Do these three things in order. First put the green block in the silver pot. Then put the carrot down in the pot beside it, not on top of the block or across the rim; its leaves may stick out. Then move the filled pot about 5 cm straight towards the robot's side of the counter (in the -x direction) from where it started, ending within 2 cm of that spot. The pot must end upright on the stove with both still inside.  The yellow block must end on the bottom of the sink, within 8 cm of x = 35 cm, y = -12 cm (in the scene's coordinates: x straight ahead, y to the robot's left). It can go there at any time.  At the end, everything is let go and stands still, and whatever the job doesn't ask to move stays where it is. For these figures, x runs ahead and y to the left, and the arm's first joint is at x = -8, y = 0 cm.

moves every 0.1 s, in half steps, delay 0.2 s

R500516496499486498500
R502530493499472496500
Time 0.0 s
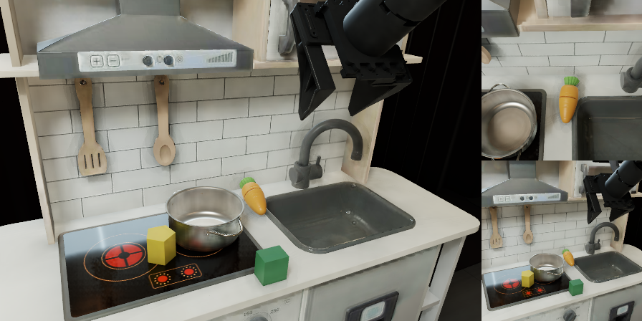C524 R524531367468568565590502542074

R504548488498458494500
R502562484495450493500
R498568484495442493500
R493568483495440493500
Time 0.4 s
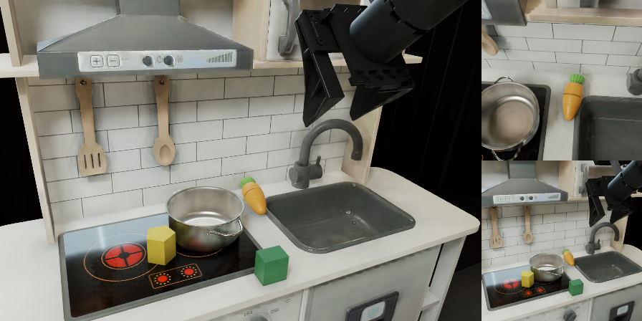C524 R525534366462568562586501551074

R493566483498438494495
R492564480498436494495
R494564479499436496500
R496564478499436496500
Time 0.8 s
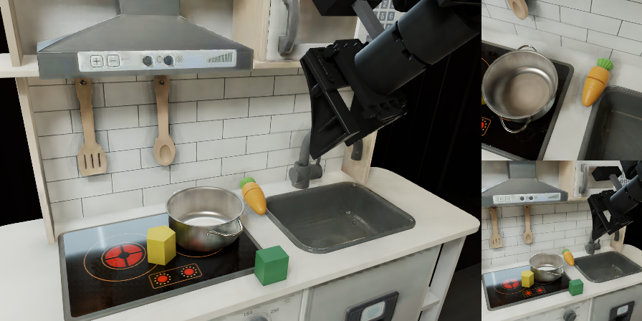C524 R526543365450571549570501571068

R499572475493438494500
R499580470491438493500
R500590468486438491500
R501596465481440490500
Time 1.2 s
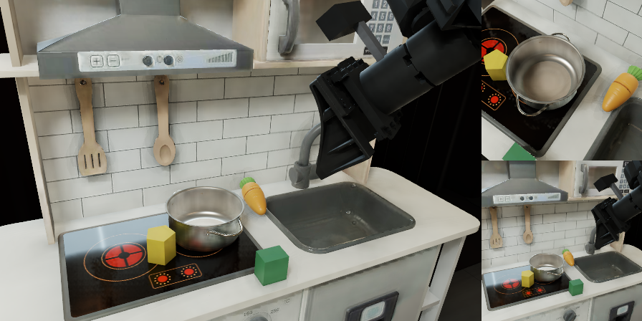C524 R526548364439570538548495587068

R502580467480454493500
R504572466481458495496
R504566466483462494500
R504566466481464495500
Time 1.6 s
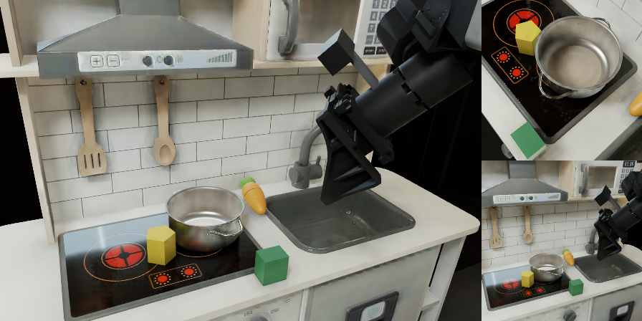C524 R526556362434573521523493597067

R505562468481470495500
R506560467479474495500
R506556467479478495500
R505556468479478495500
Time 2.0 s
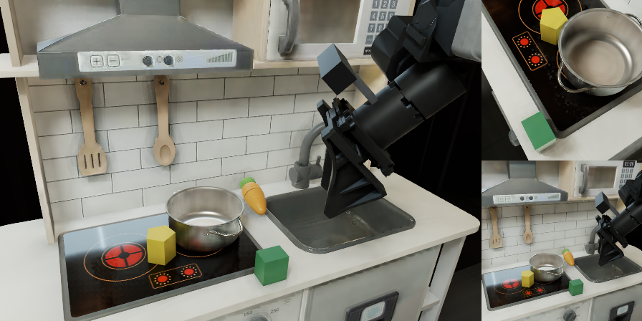C524 R526559362434574512510493599064

R505556470479478495500
R505554470479480495500
R505546470480486497500
R504540473480492497500
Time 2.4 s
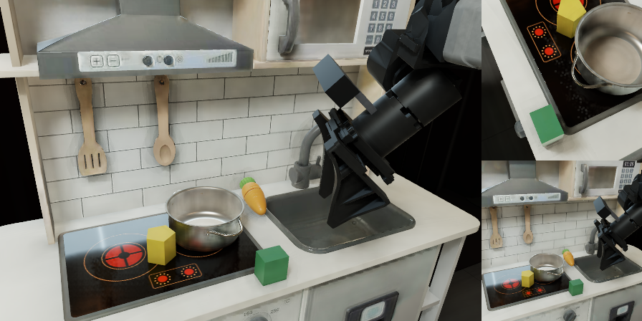C524 R527562361434575506501493600064

R504536473480494499500
R505534474480496499500
R505534474480496499500
R505534474478498498500
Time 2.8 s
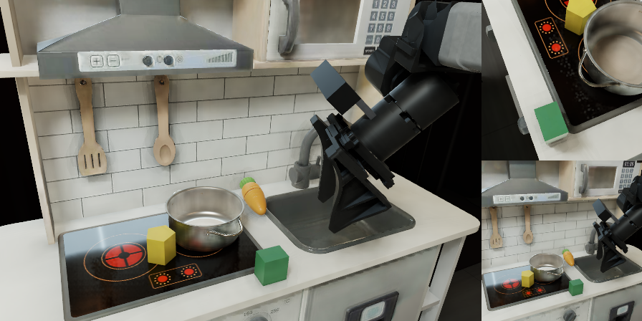C524 R527564360434575503496492600064

R503530480480498499500
R501520487487500499500
R502508493
hold
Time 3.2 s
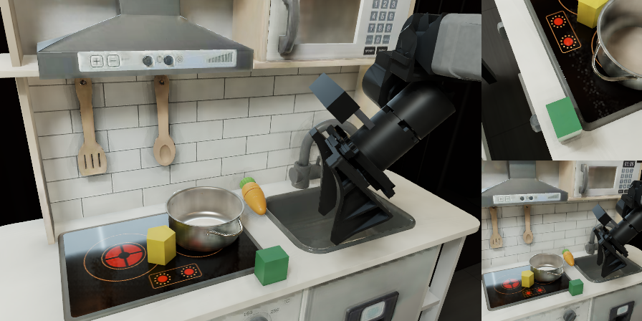C524 R527567358435576497496501600064

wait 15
R483504500501490502500
R466512501501480504500
R444522499501468508500
R425530500500458511500
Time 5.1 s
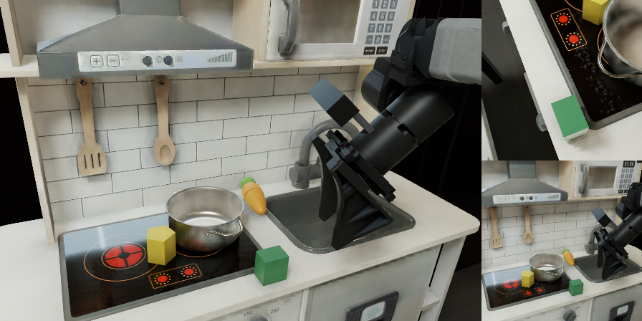C524 R527568357435576495494502600064

R419538502498454512500
R424534504501456513500
R439522505503464512500
R451520502504472509500
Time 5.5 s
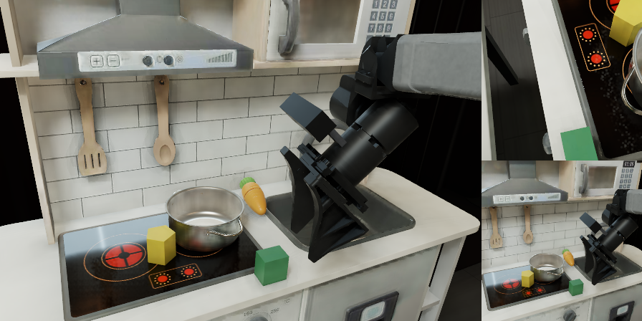C524 R518574356434573481477505597064

R461518500503478507500
R466520501502480506500
R468522502502484506500
R474522504501488504500
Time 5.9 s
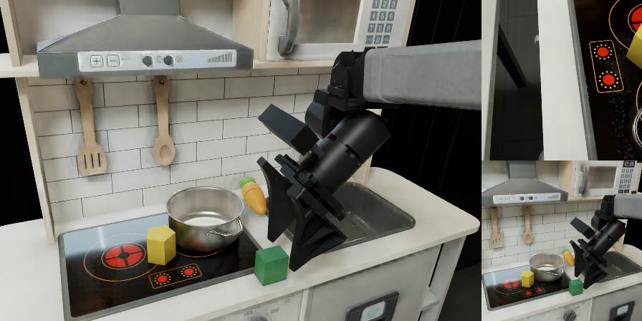C524 R512577355435571473464503593064

R476522505501490504500
R478526504501492504500
R479530502501494504500
R480532499
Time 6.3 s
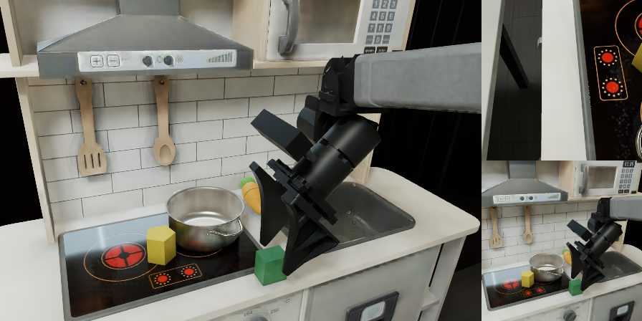C524 R510579356435570471462502592064

R482526498
R484516502
R486512501
R487512499
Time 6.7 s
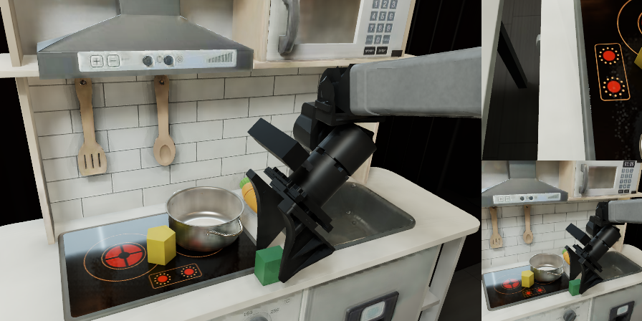C524 R509581356435570471461502592064

R488512498
R488512498
R490512497497496499460
R493512498497498499460
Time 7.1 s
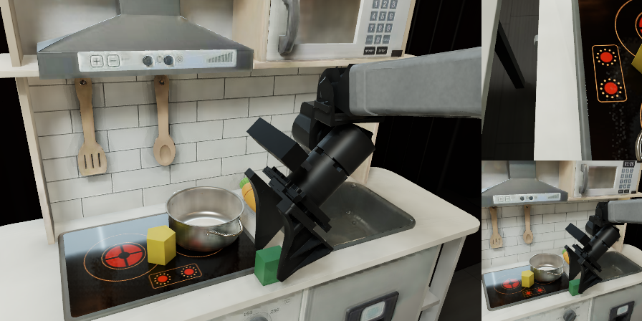C524 R508581356435570472460500592064

R497508499497498499460
R500504500500500500480
R501502502500500500486
R501502504500500500486
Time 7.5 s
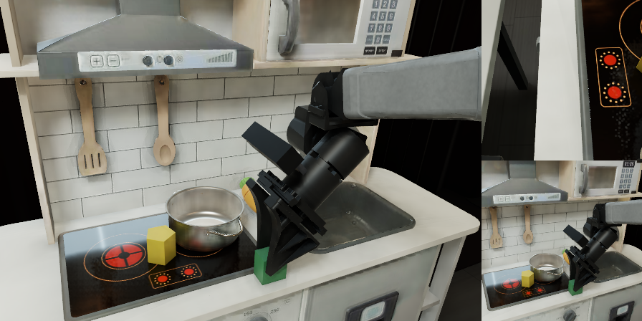C524 R507583355435570470459502591024

R501502504500500500486
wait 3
R501502504
R501502504
hold
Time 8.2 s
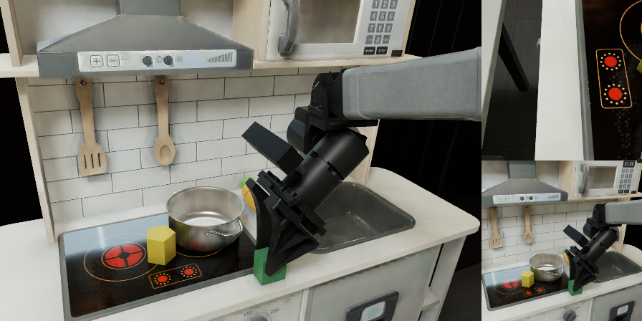C524 R507583355435569469459502591023

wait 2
R501478504502510499490
R501454504502518499490
R497418508502534499490
R491382510504548499490
R485376512509556501490
R481386512512558502490
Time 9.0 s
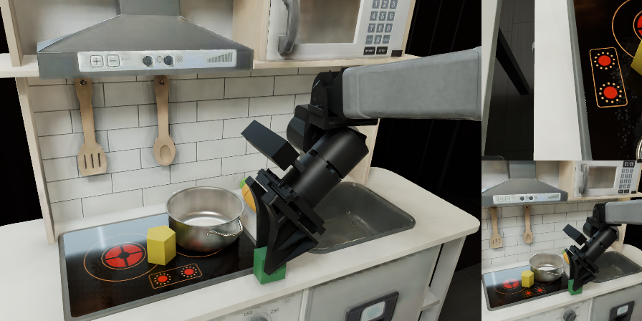C524 R507580356433569473469507595023

R483416505508560503490
R485444506503562503490
R490464506501566502490
R491464510501566504490
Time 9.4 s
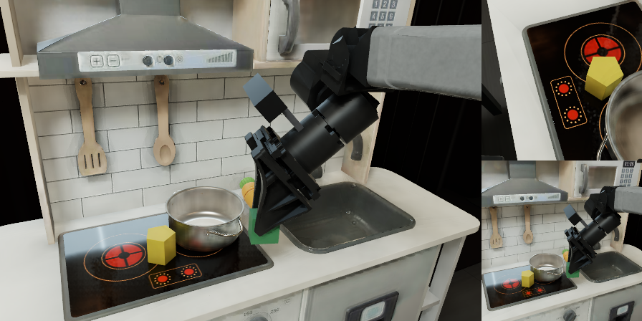C524 R504568358428569492490501599023

R488458513504568505490
R487454516507568506490
R485454517507568508490
R487458516507570508490
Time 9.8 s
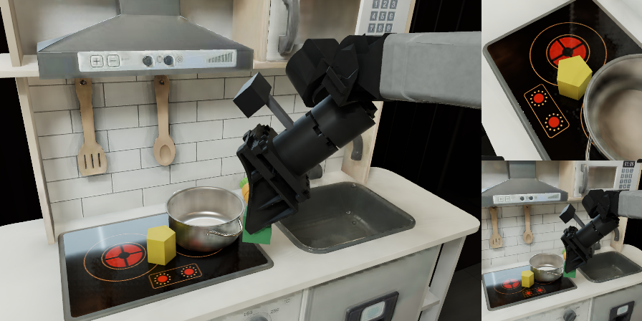C524 R501568359430570510517503598023

R489460515507570508490
R490460517508570510490
R497460514508554510490
R501460513508552510490
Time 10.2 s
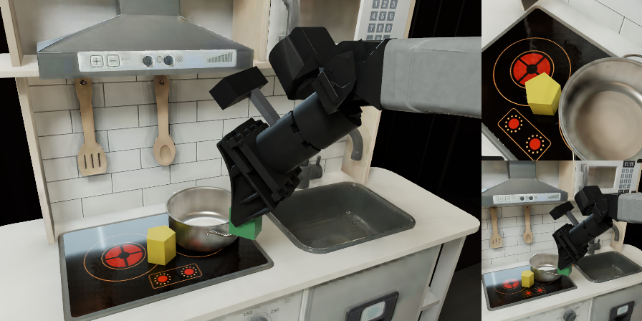C524 R497566360436571530543501590023

R504460511508550510490
R500460504508548510490
R499460503506548510490
R500462504506550510490
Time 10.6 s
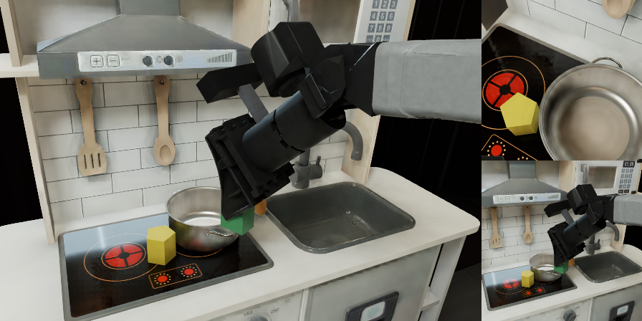C524 R495565363444570545563500578023

R504462505506542510490
R507462506508530510490
R509462505508522510490
R506464504508514510490
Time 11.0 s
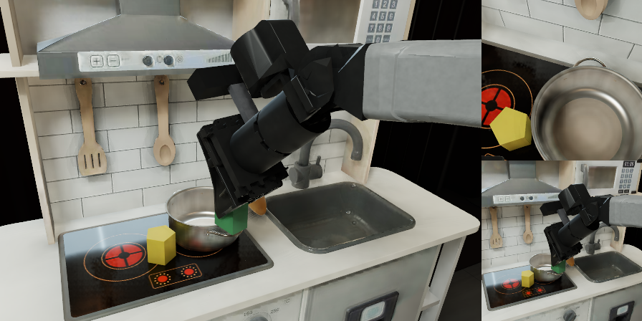C524 R494565363452570553574500568023

R504464500506510510490
R503464497506508509490
R503466497506506509490
R503468497505504507490
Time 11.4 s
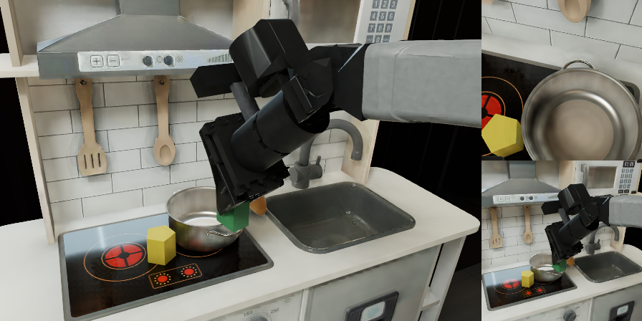C524 R494565364454569557578500563023

R501474497504502505490
R499486498
R499494498
R499500498
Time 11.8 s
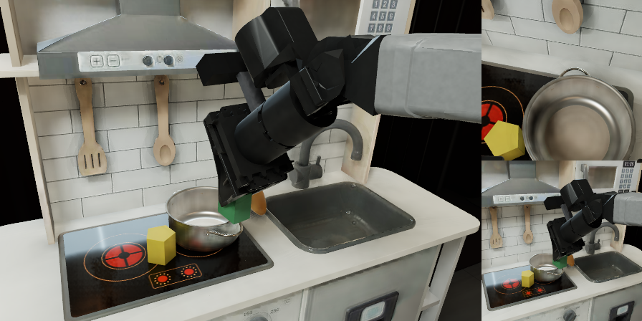C524 R495561363453566559579501561023

hold
hold
R502504499
R502506499
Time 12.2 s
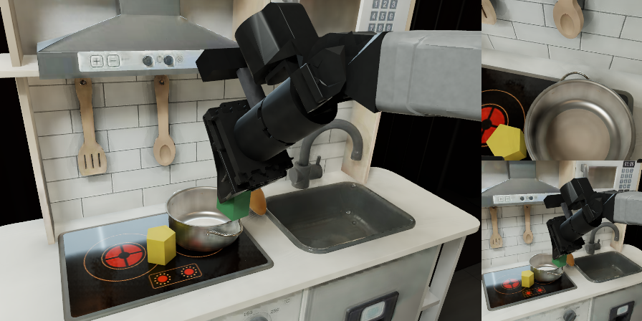C524 R494560364453565560579501561023

R487508516503500501490
R473512534506500504490
R454518557512500508490
R439526578516500513490
R434530584519500514490
R438540576510498513490
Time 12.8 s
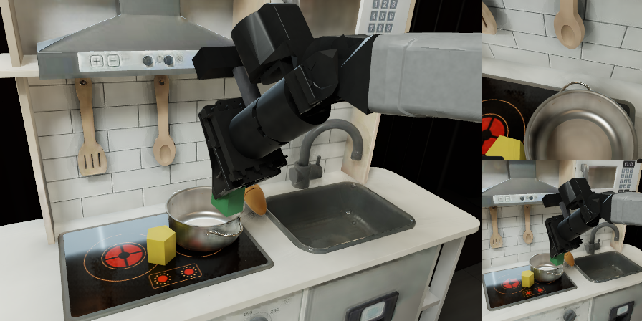C524 R490561368451562562579501561023

R446546565500498511490
R460542546495498509490
R470542533488498509490
R477542522482498509490
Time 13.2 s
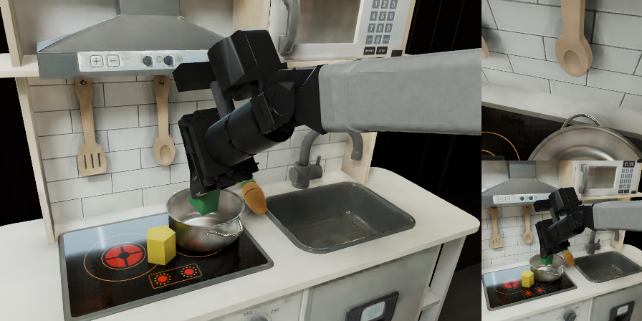C524 R483566376450559563579502561023

R478542520480496510490
R480546514479496506490
R486550508480496504490
R488548503482496503490
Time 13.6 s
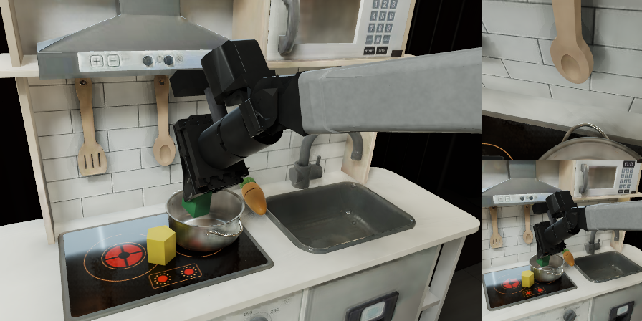C524 R480570379448561560579508561023

R493550498481496501490
R496550500481498501490
R496552501480498499490
R498552501480498499490
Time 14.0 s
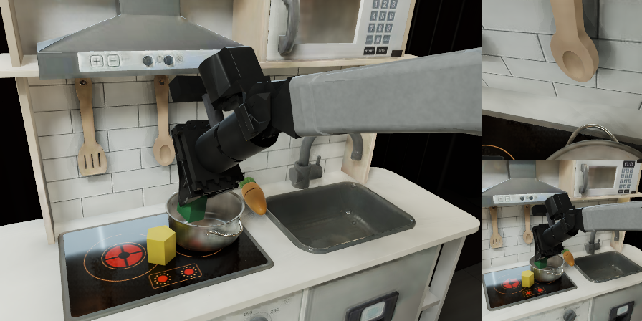C524 R479572379446562557578512561023

R500546500482498498490
R503542497484498498490
R503536497487498499490
R501534497488498498490
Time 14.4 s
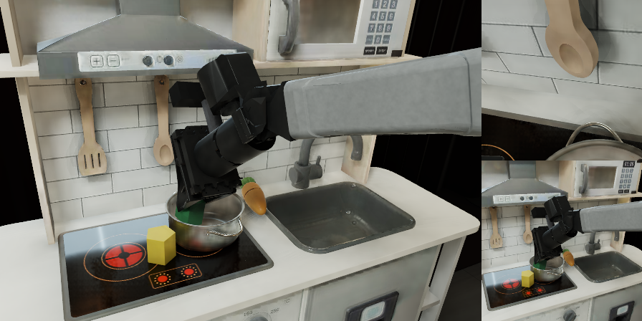C524 R478575380446564554578515561023

R504534499488498498490
R504534499488498498490
R504532499490498497514
R503524497492498497512
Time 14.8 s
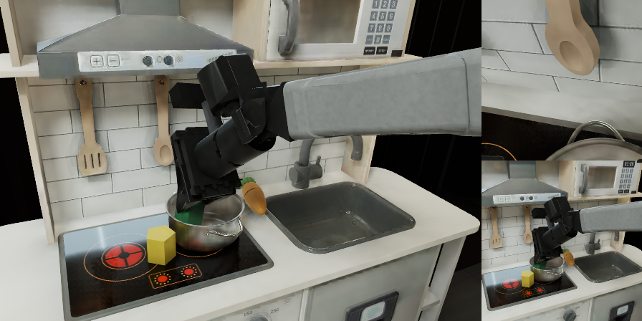C524 R478576379445565553578516561023

R500512496496498500510
R501504497
hold
hold
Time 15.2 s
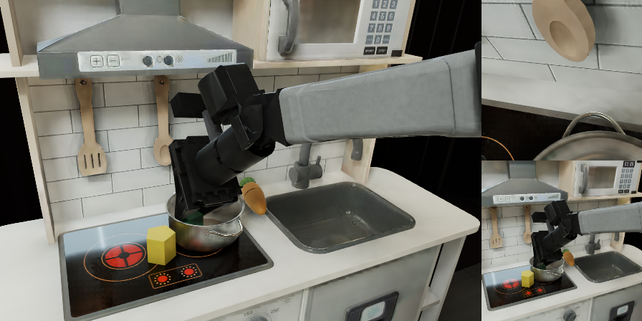C524 R478579379445567550577518561032

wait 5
R500478500503502501500
R500454500506502504500
R506426493520504501500
R511398489532504498500
R514382475540508493505
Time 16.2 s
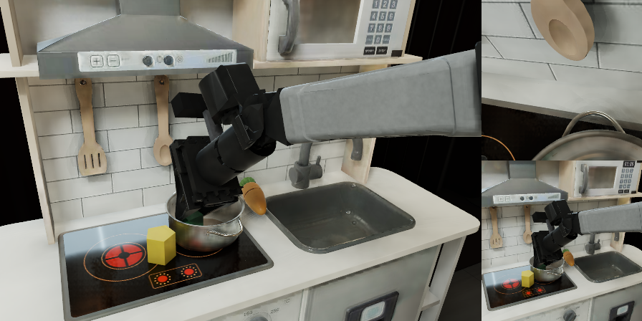C524 R478579379445567550577518561032

R510378461545510489505
R503400443529522486516
R502430430509534484513
R510458449499534486507
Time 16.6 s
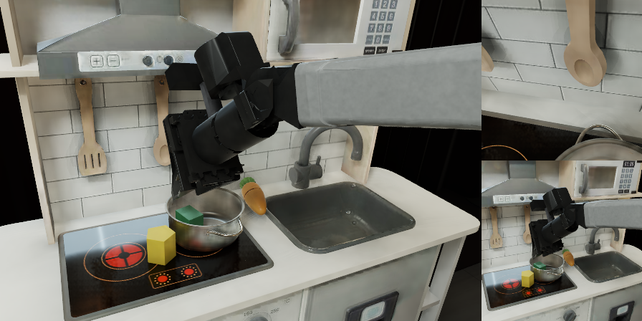C524 R478565375447560560579509560040

R511466446493542488511
R509480441487550488513
R505498431481558486514
R497518422479556485505
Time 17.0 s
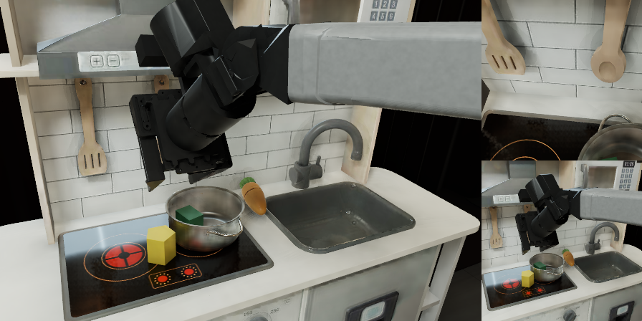C524 R475556365460562567588505547065

R513528445485546484505
R524538458487544484500
R523534467490540487500
R513524469494536490500
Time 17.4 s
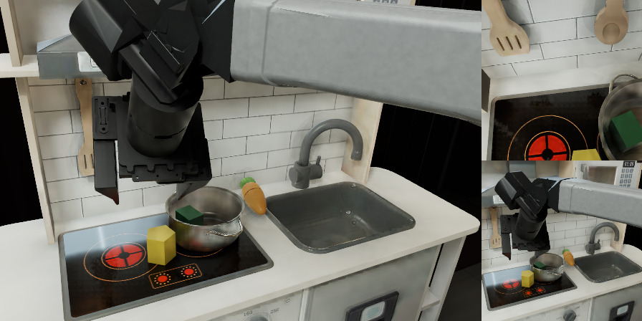C524 R471559354477571567596504529070

R505520468494528491500
R506510476498520494500
R507508484500518496500
R506506489500516496500
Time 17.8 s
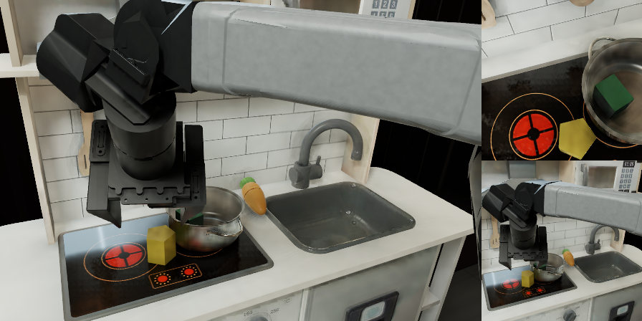C524 R471564350489575565599502515070

R499506487501514497500
R497508486501512497500
R499508486500510496500
R497506486502510495500
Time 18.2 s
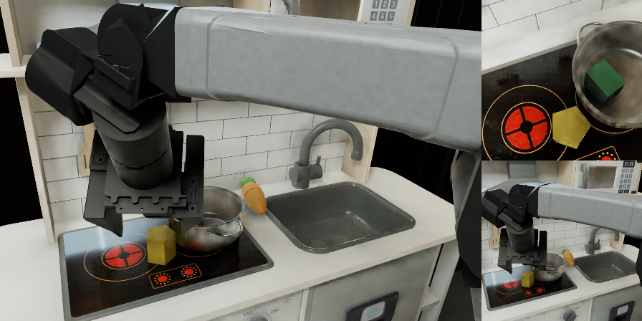C524 R472566349494577564600501508070

R496502491503508497500
R497498493504504499500
R500494496
R499492498506502498500
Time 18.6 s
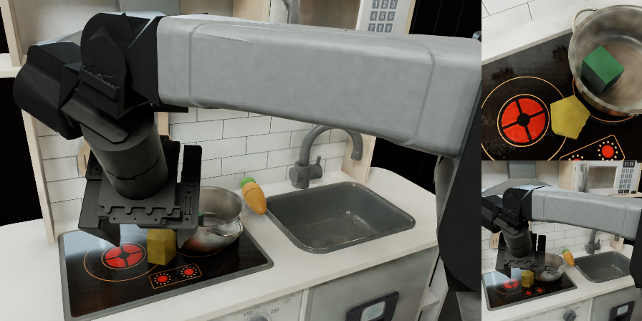C524 R472568347497578563600500504070

R499492498506500498500
R499492498506500498500
R497494499
R498494501
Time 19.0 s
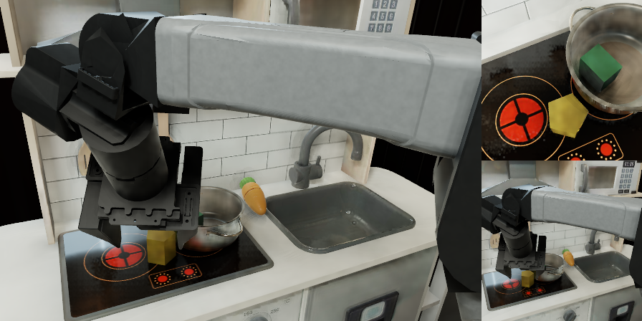C524 R472568347498578563600500503070

R498496501
hold
hold
hold
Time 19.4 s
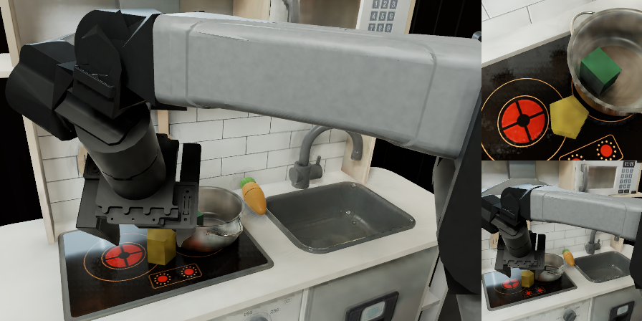C524 R472567347498576565600500503070

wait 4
R500508515502510499500
R500514532504520499500
R501524551508532499500
R506532564510540498500
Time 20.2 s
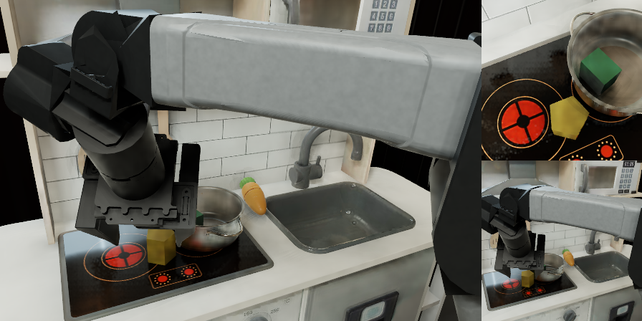C524 R471567347500576565600499501070

R514534572512546497500
R517530569513546499500
R518520551510536498500
R517516538508524499500
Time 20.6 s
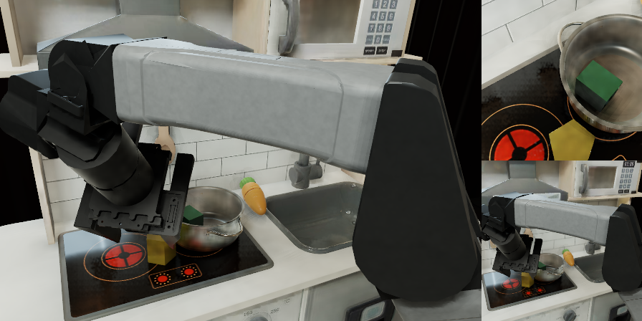C524 R469574357514573567598499481070

R515514533504516500500
R514514531504512500500
R512516530503510501500
R508518527502508499500
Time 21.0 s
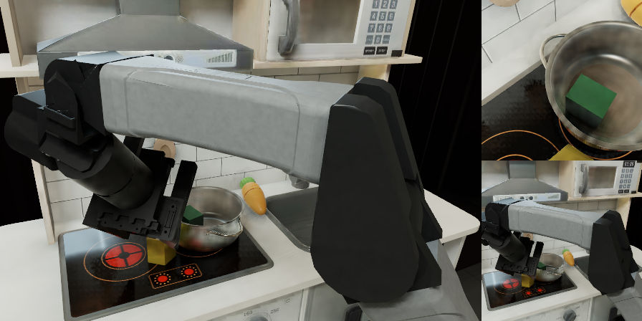C524 R470576360520571567596499473070

R503520525
R501522523
R501520525
R500516526504502505500
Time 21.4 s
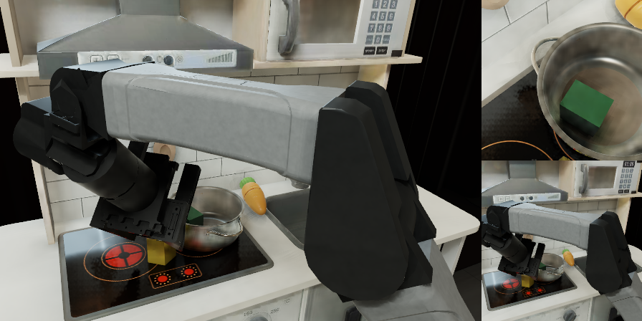C524 R471579362523571567596497471070

R501514523504502505500
R501512519
R500504517
R501500514
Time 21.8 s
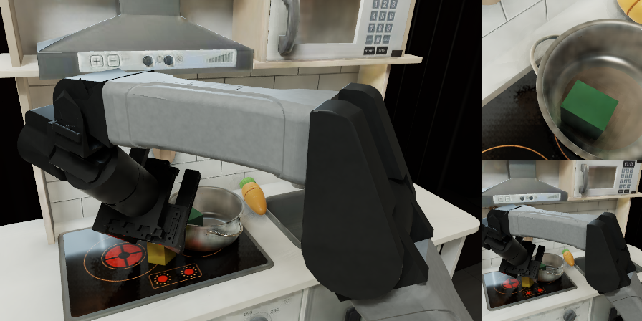C524 R471581363523571567595497470070

R501500514
R503502514
R504500511501500502460
R504496509501500502460
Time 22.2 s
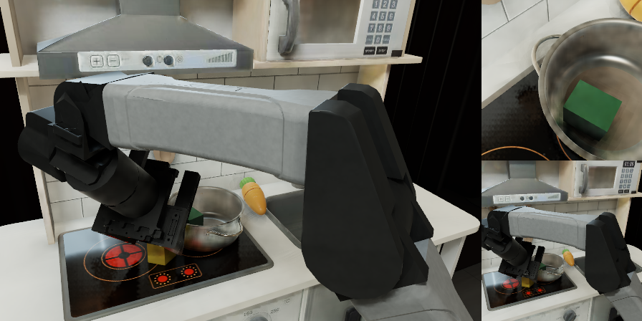C524 R471582364523571567595498470070

R501490504501500502460
R499490498501498502472
R499490498501498502473
R499490498501498502473
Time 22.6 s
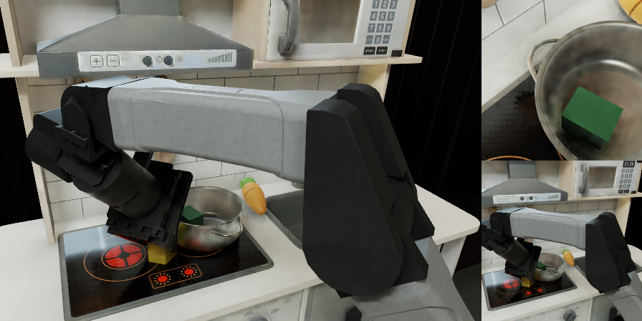C524 R471583365523571567595498469037

R499490498501500502473
R499490496
R499490498
R499490498
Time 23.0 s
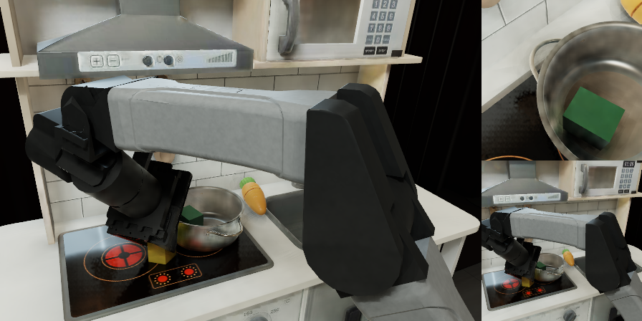C524 R471583366523570567595498469037

R501490497
R499490498
R501492497
R502494499
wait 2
R497482493500498500490
